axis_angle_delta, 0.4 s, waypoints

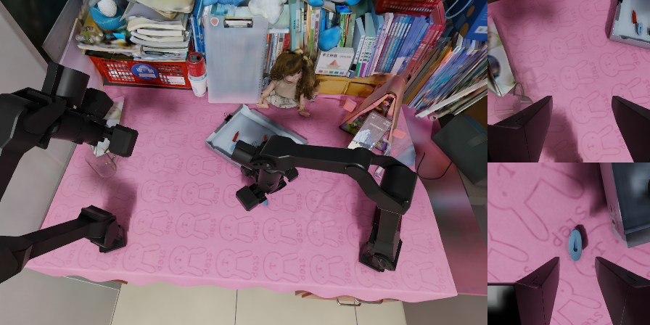R 154 -62 63, 1 0 -100, 64 -77 1, 31. L 187 323 283, 48 -16 -86, -31 -95 0, 51. Camera -183 -1 830, 50 1 -87, 6 -100 2

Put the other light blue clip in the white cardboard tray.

right position: 0.0 0.1 -4.4; rotation: 0.08 -0.39 0.92 0.4; gripper: 3.1
left position: 0.0 0.0 0.0; gripper: 5.1
